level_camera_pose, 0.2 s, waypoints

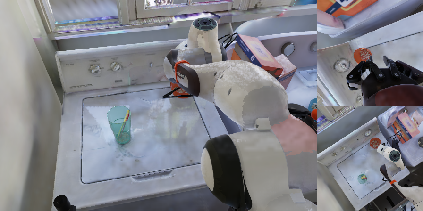R 143 675 740, 3 96 27, -12 27 -96, 46. Camera 804, 0 73 68, 100 0 0
R536669435503596527488527404046

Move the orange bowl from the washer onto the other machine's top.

R531673441503596527490527404046
